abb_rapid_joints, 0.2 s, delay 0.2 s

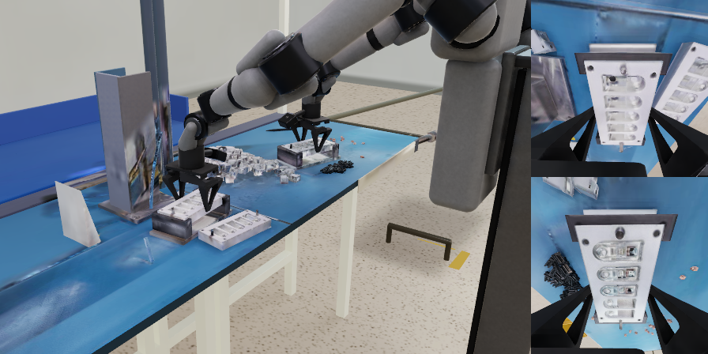R joints -58 24 -76 -42 11 22 -53, 524 -278 49, 1 0 -100, 96 -29 1, 76. L joints -42 38 -54 -77 -20 31 -65, 499 249 52, 0 1 -100, -99 -12 0, 76. Camera -277 1014 537, 56 -75 -36, -80 -60 1
T_ROB_R: MoveAbsJ [-58.3,23.9,-76.3,-41.8,11.0,21.7,-52.5], vmax, fine, tool0;
T_ROB_R: g_MoveTo 76.1;
T_ROB_L: MoveAbsJ [-42.0,37.7,-54.1,-77.4,-19.5,31.2,-65.3], vmax, fine, tool0;
T_ROB_L: g_MoveTo 76.0;

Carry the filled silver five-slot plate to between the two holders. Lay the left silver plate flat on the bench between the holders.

T_ROB_R: MoveAbsJ [-58.2,23.9,-76.2,-41.7,10.9,21.6,-52.6], vmax, fine, tool0;
T_ROB_R: g_MoveTo 34.8;
T_ROB_L: MoveAbsJ [-45.7,41.3,-56.5,-85.7,-16.4,37.1,-67.3], vmax, fine, tool0;
T_ROB_L: g_MoveTo 34.3;
